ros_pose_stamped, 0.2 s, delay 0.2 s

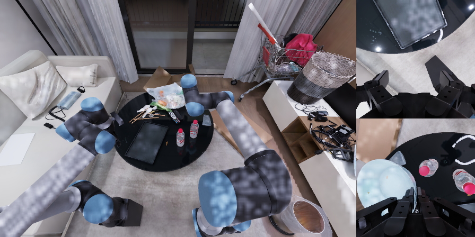R 555 -135 341, 25 -17 -95, -78 55 -30, 4. L 325 328 309, -4 1 -100, -68 -73 2, 85. Camera -49 -62 1000, 62 3 -78, 4 -100 -1
right_pose: {position: {x: 0.5554, y: -0.1353, z: 0.3413}, orientation: {x: -0.457, y: 0.876, z: -0.135, w: 0.070}}
right_gripper: {position: 0.0040}
left_pose: {position: {x: 0.3253, y: 0.3278, z: 0.3093}, orientation: {x: 0.930, y: -0.367, z: -0.022, w: 0.003}}
left_gripper: {position: 0.0849}

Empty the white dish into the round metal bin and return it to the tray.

right_pose: {position: {x: 0.5529, y: 0.0195, z: 0.2392}, orientation: {x: -0.581, y: 0.800, z: -0.123, w: 0.089}}
right_gripper: {position: 0.0003}
